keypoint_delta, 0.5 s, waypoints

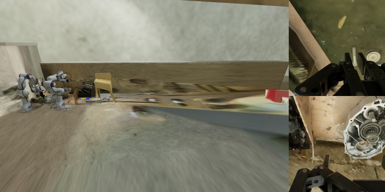R -1760 811 2895, -9 86 50, -98 1 -18, 88. L -2361 1179 2907, 13 98 14, -95 8 29, 17. Camera 1229, 0 36 93, 100 0 0

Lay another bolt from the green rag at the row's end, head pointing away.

L499513509492501502501501499
